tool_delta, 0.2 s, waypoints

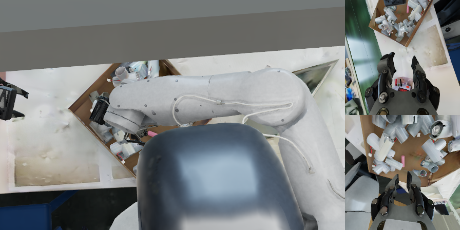R -71 1131 175, 8 100 -3, 38 0 93, 22. L -368 1022 215, 67 74 6, -23 28 -93, 42. Camera 1257, 0 98 18, 100 0 0

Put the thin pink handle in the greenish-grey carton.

R502500512500500500501 L500500500500500500501
